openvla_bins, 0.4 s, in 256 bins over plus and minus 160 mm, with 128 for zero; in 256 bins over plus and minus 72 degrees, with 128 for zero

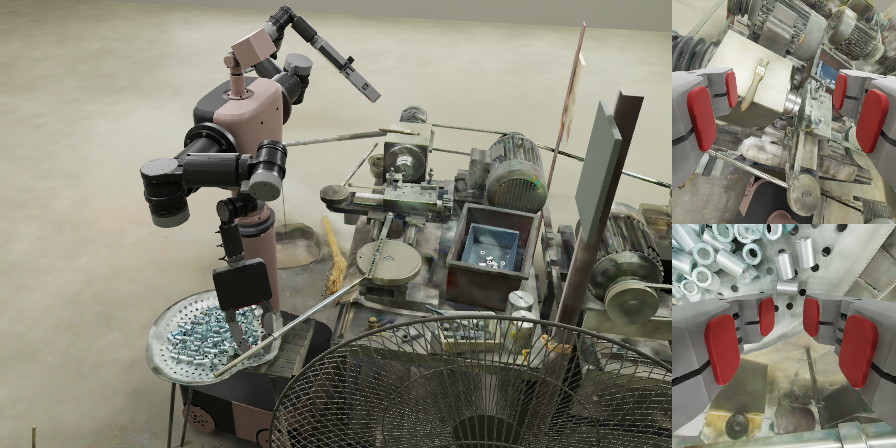R -220 360 1743, 18 95 26, 96 -23 19, 35. L 137 -443 2177, 73 67 13, -2 21 -98, 106. Camera 1318, 0 -83 -56

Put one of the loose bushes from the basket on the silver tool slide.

128 128 129 128 128 128 79 128 128 128 128 128 128 255
